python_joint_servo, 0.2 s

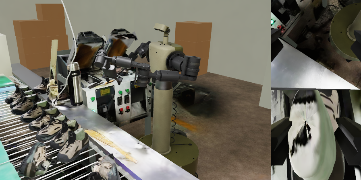R joints 57 -64 19 -105 61 101 16, 66 -875 214, 50 -43 -75, -86 -19 -47, 46. L joints -7 95 -8 -21 54 -101 -83, 431 37 340, -34 -54 -77, -77 63 -10, 77. Camera 863 1675 897, -32 -88 -34, -94 34 0
right.servo_j([0.997, -1.110, 0.333, -1.834, 1.057, 1.763, 0.277])
right.gripper.move(0.046)
left.servo_j([-0.125, 1.667, -0.135, -0.370, 0.942, -1.755, -1.443])
left.gripper.move(0.077)

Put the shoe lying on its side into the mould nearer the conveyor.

right.servo_j([1.000, -1.133, 0.325, -1.853, 1.056, 1.768, 0.285])
right.gripper.move(0.006)
left.gripper.move(0.078)
